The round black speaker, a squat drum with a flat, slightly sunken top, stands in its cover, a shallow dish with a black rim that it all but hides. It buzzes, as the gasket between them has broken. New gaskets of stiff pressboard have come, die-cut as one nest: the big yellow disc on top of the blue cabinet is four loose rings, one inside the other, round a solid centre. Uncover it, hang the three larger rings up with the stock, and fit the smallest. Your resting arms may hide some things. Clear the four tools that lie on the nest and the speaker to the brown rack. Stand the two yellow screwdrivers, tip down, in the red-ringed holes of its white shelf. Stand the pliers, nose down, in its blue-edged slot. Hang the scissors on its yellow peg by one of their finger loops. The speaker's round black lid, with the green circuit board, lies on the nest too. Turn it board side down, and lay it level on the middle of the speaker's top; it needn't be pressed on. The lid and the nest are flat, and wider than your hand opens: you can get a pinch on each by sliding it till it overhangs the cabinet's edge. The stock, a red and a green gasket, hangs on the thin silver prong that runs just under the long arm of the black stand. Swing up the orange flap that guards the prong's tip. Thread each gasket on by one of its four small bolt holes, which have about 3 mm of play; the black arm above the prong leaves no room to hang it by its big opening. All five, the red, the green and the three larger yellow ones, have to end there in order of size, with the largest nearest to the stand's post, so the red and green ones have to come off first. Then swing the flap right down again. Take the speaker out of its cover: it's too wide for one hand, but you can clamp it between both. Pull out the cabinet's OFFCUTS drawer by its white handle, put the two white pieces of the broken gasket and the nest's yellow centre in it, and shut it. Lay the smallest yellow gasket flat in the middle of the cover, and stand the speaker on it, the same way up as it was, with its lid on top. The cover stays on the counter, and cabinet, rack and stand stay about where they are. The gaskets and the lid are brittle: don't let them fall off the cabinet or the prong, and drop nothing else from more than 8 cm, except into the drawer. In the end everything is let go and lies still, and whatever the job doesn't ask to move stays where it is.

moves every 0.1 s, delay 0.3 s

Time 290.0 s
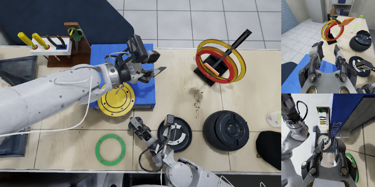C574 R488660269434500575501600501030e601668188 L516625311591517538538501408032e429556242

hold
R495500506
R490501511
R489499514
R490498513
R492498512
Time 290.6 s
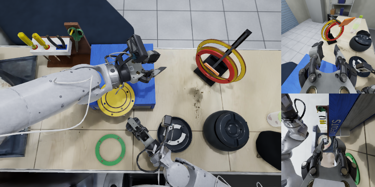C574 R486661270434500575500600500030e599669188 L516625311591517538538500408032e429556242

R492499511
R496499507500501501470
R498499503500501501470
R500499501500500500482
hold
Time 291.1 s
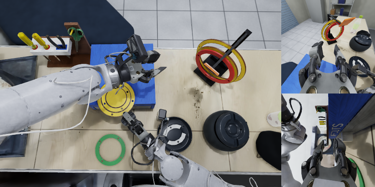C574 R481661275434500575500600501024e594671192 L516625311591517538539500408032e429556242

hold
hold
R500497501
R500492501
R500486500
R500480500
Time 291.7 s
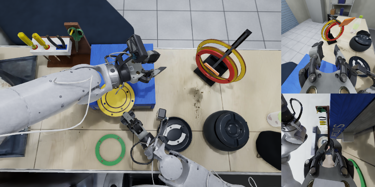C574 R481660275434500575500600501005e593671192 L516625311591517538539500408032e429556242

R500478501
R500479501
R500486501
R500492501
R500497501
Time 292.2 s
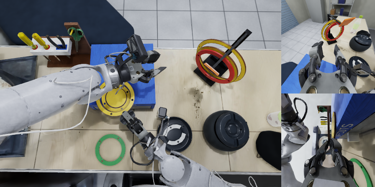C574 R481654275434501575501600500005e593671193 L516625311591517538539500408032e429556242

R500497501
R500497500
R500497500
R500497501
R500497501
R500497500
R500497500
R500497500
R500497500
R500497500
R500497500
R500498500
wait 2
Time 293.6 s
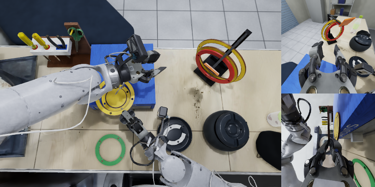C574 R481652275434500575500600500005e593671194 L516625311591517538539500408032e429556242

hold
R510496498501496497496
R520493495503491494496
R536489493506486489496
R546488490507482485496
R556486490511480482496
R561486490513480480496
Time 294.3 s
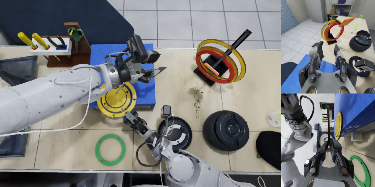C574 R486650273427502568505600503005e601666195 L516625311591517538539500408032e429556242

R565490493515482478496
R565492493516483477496
R565495496517487475496e532387484
R565497498517489474496
R563496505516493472496
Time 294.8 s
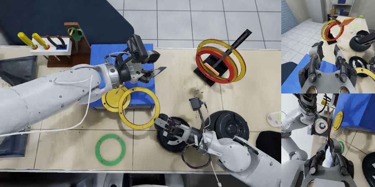C574 R512642266409514539527592529005e632631195 L516625311591517538539500408032e429556242

R559494510515496471496e482398480
R550491517515497471496e479418487
R544499521511498468496
R534495531511498470496
R527494538511498471496
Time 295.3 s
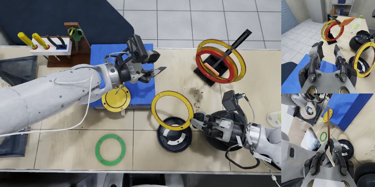C574 R540637267416543532553561559005e637585186 L516625311591517538539500408032e429556242

R518498541510497473496
R514502541510497474496
R514505535506497482496e485480530
R516504529503498489496e490490522
R518502524501500495496
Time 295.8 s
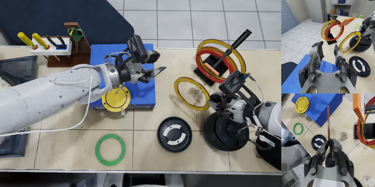C574 R555636284445573541571515569005e631569192 L516625311591517538539500408032e429556242

R517501519
R511501511
R505500504
hold
hold
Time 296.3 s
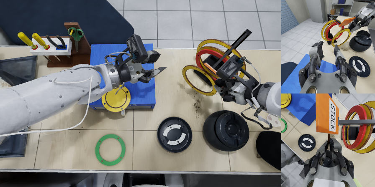C574 R562637296454578543570502571005e627564201 L516625311591517538539500408032e429556242

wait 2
R506500504502501499496
R511500506503502499496
R512500507502502500496
R510500508
R509500509
R508501508
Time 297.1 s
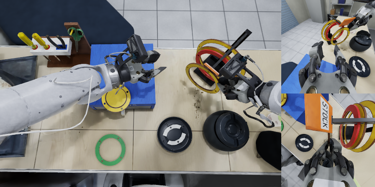C574 R565637297456578545571499570005e627565201 L516625311591517538539500408032e429556242

R505500506
R502500502
hold
hold
R505500505 L499503499495500503500
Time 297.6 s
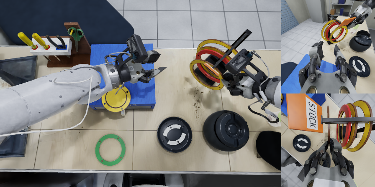C574 R568637301456577546572499570005e627565202 L516625311591517538539500408032e429556242

R510500510 L498506498490500505500
R513501513 L497508497485501509500
R511502512 L496511496480502512500
R506501507500501500514 L494512492478503515500
R502501503500501500513 L492515489477505517500
R500500501500500500511 L489518480479508519500
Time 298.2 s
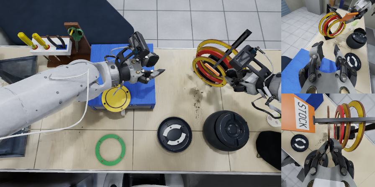C574 R572637304456577546572499570005e627566204 L515629309589533532538486409032e431553240

L485520474481510521500
L479520463484514523500e504499500
L475519458488518523500e496500500
L474513453491520519500
L470513449494522519500
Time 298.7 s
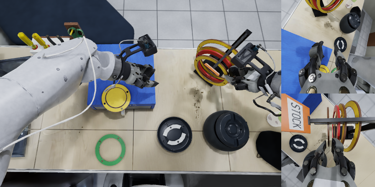C574 R573637305456577546572499569017e627566204 L508639298573568500535462415032e440548238

L465516449498524519500e495492491
L462518452501525519500e486495492
L464523457505524517500
L465529461509524517500
L467538466514521517500e489498495
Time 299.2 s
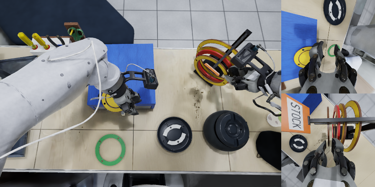C574 R573637305456577546572499569017e627566205 L492648273536588469515462409032e440546236

L470545472517519516500e496499498
L477544476516516514500
L480542480516512513500
L485532485512509510500
L488524486507507507500
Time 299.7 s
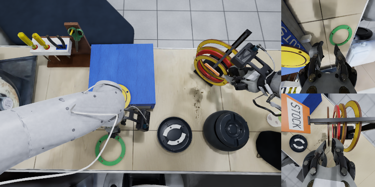C574 R573637305456577546572499569017e627566205 L474667258497599486489486402032e436545233

L494513494504503504500
L498505495
hold
hold
hold
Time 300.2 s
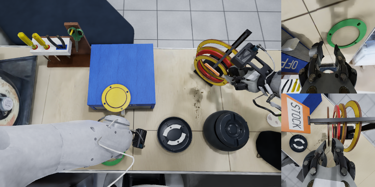C574 R573637305456577546572499569017e627566204 L469679253483598504479500402032e445546236

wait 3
R505492494 L500509500
R510483488 L500518500
R511481476505500505500 L499521498
R511485466510500510500 L499519498
R507493456513499515500 L499513499
R503494453516498518500 L499507499
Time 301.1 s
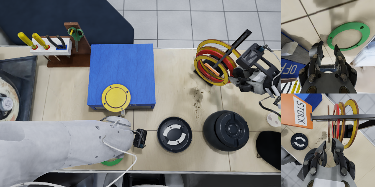C574 R576634302456577547572499570017e628567199 L469683253483598505479501402032e447549239

R504497457515498516500e487496437 L499503500500500500468
R508499461511500512500e484493448 L499502500500500500468
R507501479504502505500 L499502497499500500481
R503500494 L499501497499500500487
L499501497499500500487
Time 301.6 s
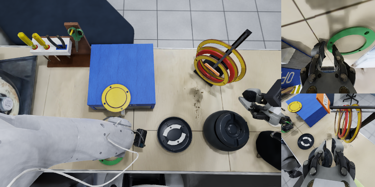C574 R579631283439553559570500572017e633576172 L469687254483598505479501402017e449552242

L498502496499500500487
L498502496
L499501496
L499493496
L499485497
L500481501
L500482501
